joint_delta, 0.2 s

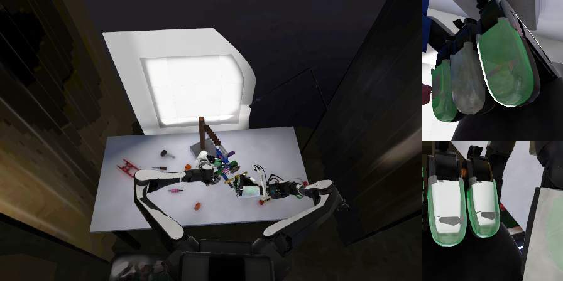R joints -56 -58 63 -64 68 -114, 374 -83 125, 47 39 -79, 50 -86 -12, 18, tips 45 99 72, 49 54 77, 24 79 11, 36 79 -5, 51 78 -21. L joints 18 -78 53 64 76 -88, 465 23 141, 51 -75 -42, 61 66 -45, 19, tips 23 -97 66, 22 -49 70, 16 -78 7, 32 -76 -5, 50 -74 -17. Camera -192 45 1306, 56 2 -83, 3 -100 0

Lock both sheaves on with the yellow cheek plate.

R524484490488474510482t500501500i500499500 L500500500500500500484t500500500i500500500
